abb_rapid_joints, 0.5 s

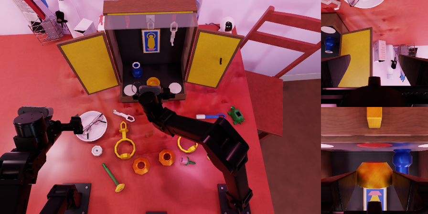R joints 45 120 72 22 40 18, 451 11 110, 94 6 -34, -6 100 0, 56. L joints -1 44 50 -45 -1 0, 254 307 225, 77 1 -64, -1 100 1, 86. Camera -5 -4 861, 43 -2 -90, 0 -100 2
T_ROB_R: MoveAbsJ [45.4,120.1,72.3,21.6,40.0,17.8], vmax, fine, tool0;
T_ROB_R: g_MoveTo 56.0;
T_ROB_L: MoveAbsJ [-0.7,44.4,50.0,-45.2,-0.9,-0.1], vmax, fine, tool0;
T_ROB_L: g_MoveTo 86.1;

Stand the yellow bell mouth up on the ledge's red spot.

T_ROB_R: MoveAbsJ [45.5,122.1,71.2,24.2,40.0,17.8], vmax, fine, tool0;
T_ROB_R: g_MoveTo 14.6;
T_ROB_L: g_MoveTo 86.5;
